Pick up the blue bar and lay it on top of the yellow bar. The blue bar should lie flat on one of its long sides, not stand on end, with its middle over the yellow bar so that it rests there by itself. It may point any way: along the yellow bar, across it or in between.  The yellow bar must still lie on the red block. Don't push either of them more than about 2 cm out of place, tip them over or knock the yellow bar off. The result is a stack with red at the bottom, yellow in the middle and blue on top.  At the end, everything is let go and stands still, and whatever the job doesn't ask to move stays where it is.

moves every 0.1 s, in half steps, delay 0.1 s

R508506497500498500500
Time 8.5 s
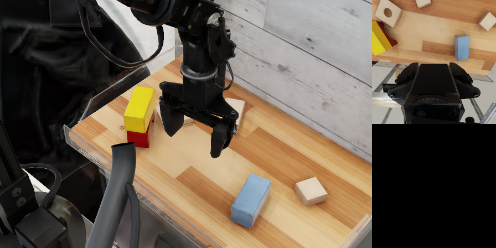C546 R504626364500600496416502555056

R522510494504496498500
R529516490504494500500
R539520485502498500500
R541522485502500498500
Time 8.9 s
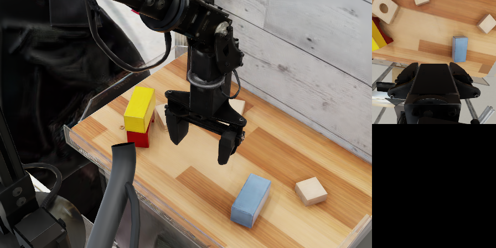C546 R506628362499600495413501550056

R539522487504498498500
R539522487504496498500
R541522487
R528514492504502500500
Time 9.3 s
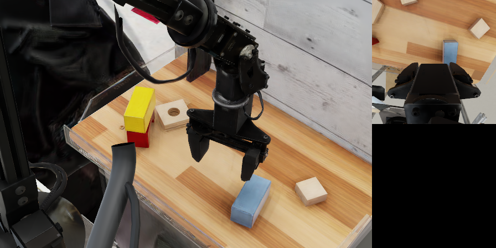C546 R513633360499600496411501546056

R524512492504500500500
R524512494
R524512492
R520510495504500498500
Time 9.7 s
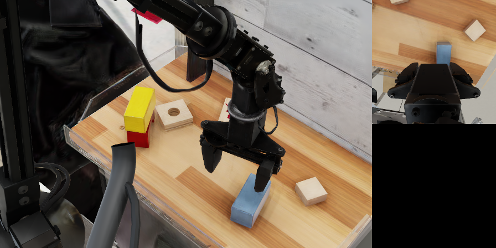C546 R516636358498600497411499545056

R518510497
R518510497504500496500
R518512497
R518510497504500498500
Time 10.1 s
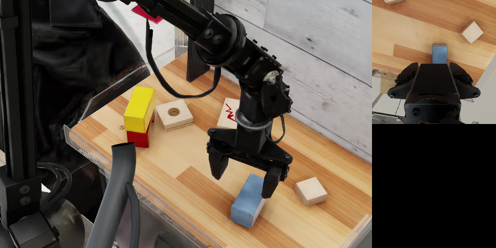C546 R518638358498600498410499543056

R514508497
R510502499
R510500499
R510500499
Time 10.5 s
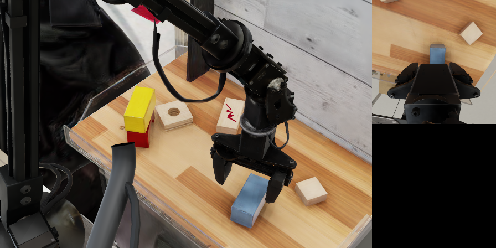C546 R519639357498600498410499543056

R508500499
R508500499
R506500500
hold
hold
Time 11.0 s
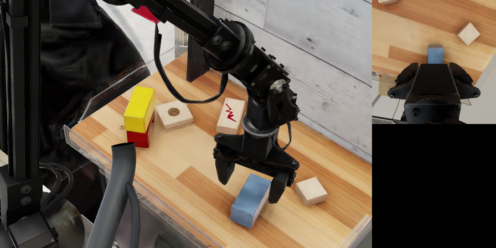C546 R520639357498600499410499543056

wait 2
R500510502
R502520502500502500500
R502526500
R500522500
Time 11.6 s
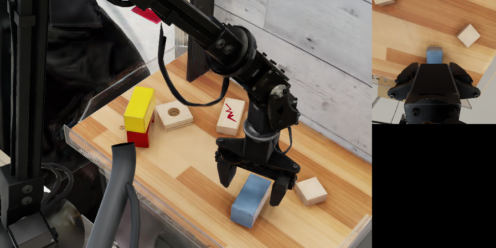C546 R521641358499600499410499544056

R498518500
R498514498
R498514498
R496514498
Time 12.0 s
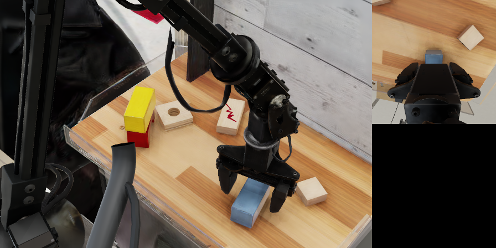C546 R521645358499600500410500544056

R498516498
R498514498
R498508498
R496502498
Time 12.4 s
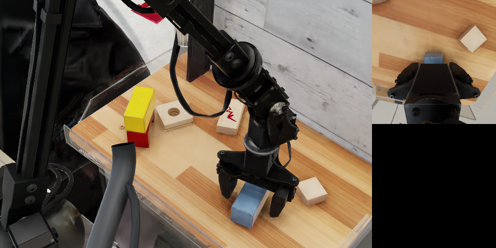C546 R521647358499600500410500544056

hold
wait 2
R500500500500500500460
R500500500500502500460
R498500500500502500460
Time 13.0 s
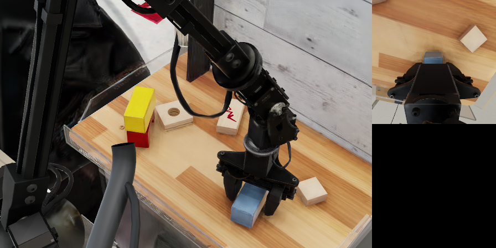C546 R521647358499600500410500544028

R498500500500500500473
R500500500500500500473
R500500500500500500473
R491476509
R481452517
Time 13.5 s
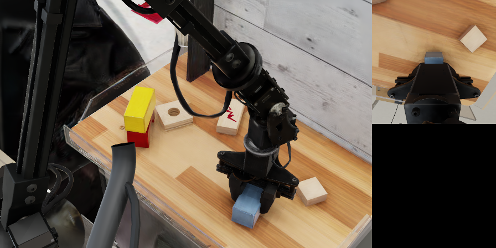C546 R521647358499600500410500544028

R460438537
R444436556
R440450560500494498490
R444466554500494498490
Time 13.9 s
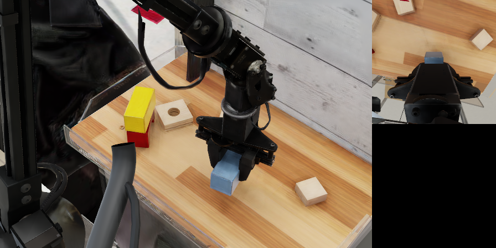C546 R513637365499600500411499546028

R451474548
R449474548
R447474550
R447476550
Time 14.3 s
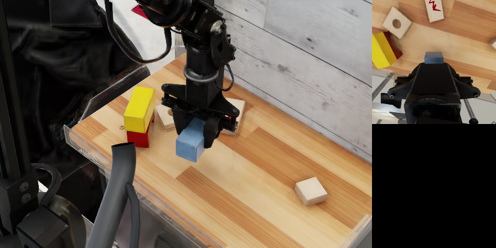C546 R503633374498600499411499546028

R450478552
R451482548
R457484541
R466486532
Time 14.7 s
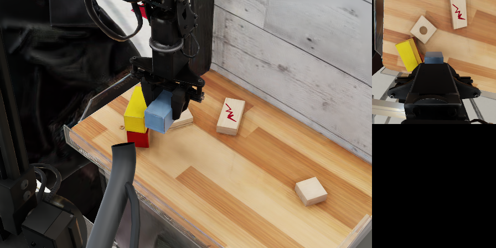C546 R493630382499600499411500546028

R474494526
R475500522
R479500519
R483502517
